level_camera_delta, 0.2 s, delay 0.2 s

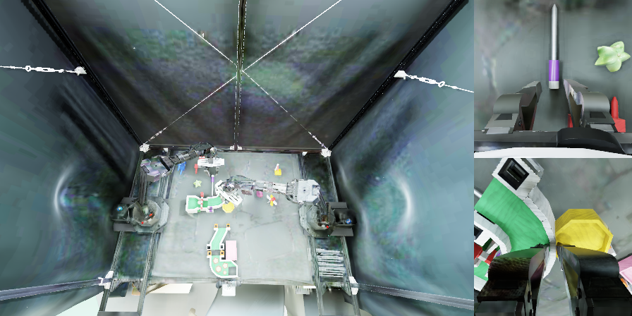R -40 1111 292, -17 98 -14, 74 3 -67, 6. L -120 1179 481, 2 96 -29, -100 1 -5, 30. Camera 1226, 2 90 45, 100 -2 0

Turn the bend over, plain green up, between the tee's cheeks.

R500509503498502499494 L500500500500500500501
